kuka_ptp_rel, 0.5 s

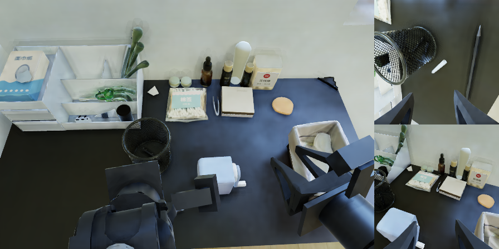R joints 24 -16 -4 120 -8 -26 20, 478 -231 170, 86 35 -37, 37 -93 0, 42. L joints -2 3 -35 -112 -106 41 85, 454 -9 123, 48 8 -88, -87 -13 -48, 44. Camera 332 -71 533, 50 -3 -86, -4 -100 1

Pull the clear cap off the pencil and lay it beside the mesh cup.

END
